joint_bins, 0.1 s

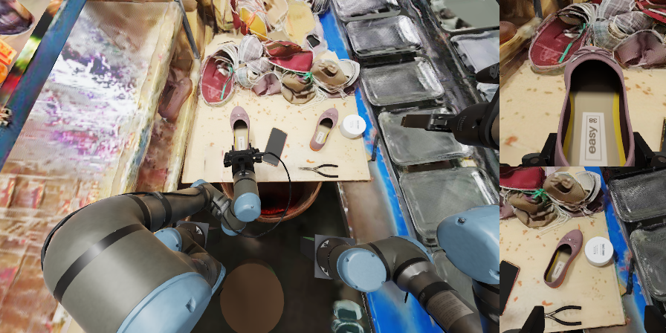R joints -72 -53 -110 -78 84 16, 370 -359 437, 51 3 -86, 0 -100 -3, 88. L joints -121 -101 -150 29 126 -27, 389 104 151, 84 19 -51, 22 -98 0, 64. Camera 105 9 869, 27 7 -96, 10 -99 -5

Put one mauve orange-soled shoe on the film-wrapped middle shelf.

128 128 128 128 128 128 255 127 138 141 97 139 116 116
